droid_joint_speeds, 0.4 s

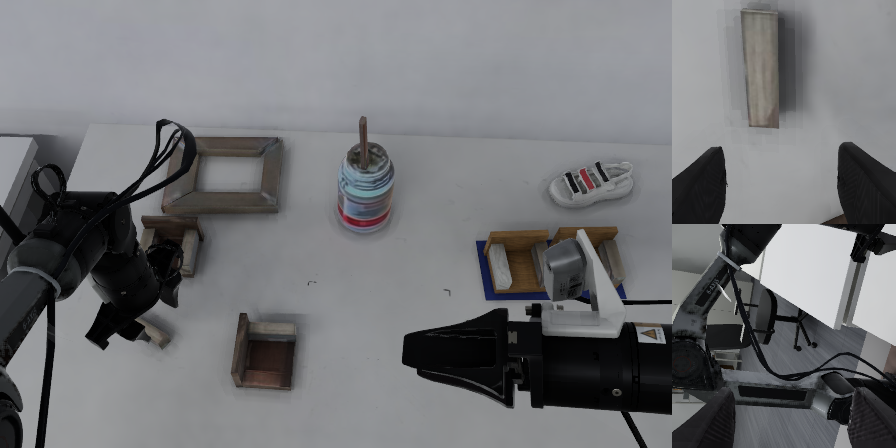R joints 25 62 -57 73 60 -4, 160 -21 349, 11 95 -28, 18 -29 -94, 47. L joints -1 96 -63 -4 60 -64, 306 283 75, 2 -3 -100, 89 -45 3, 46. Camera -5 38 762, 56 3 -83, 6 -100 0

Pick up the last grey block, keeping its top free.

[0.00, 0.00, 0.00, 0.00, 0.00, 0.00, 0.48, 0.01, 0.14, 0.19, 0.05, -0.24, 0.02, 0.48]
